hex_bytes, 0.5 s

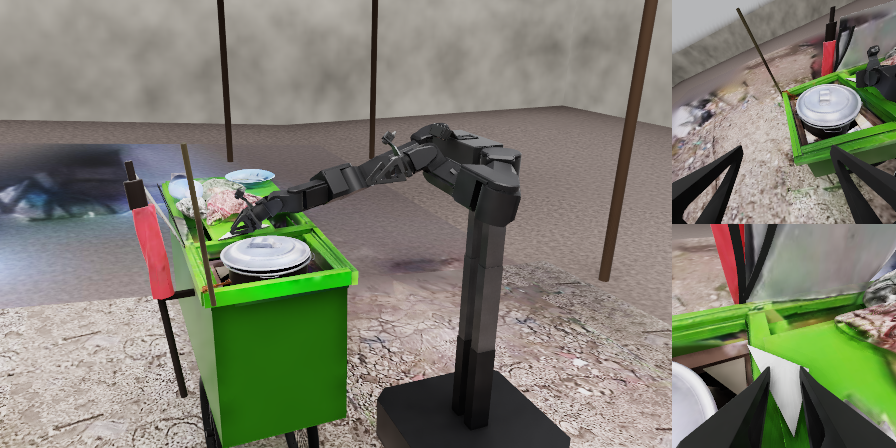R -335 682 1815, -83 55 -7, -8 0 100, 33. L 110 453 1600, -87 37 -32, -20 31 93, 99. Camera 702, 0 34 94, 100 0 0

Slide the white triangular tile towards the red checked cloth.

8798538B780180F7FCAD880080080080080080001A
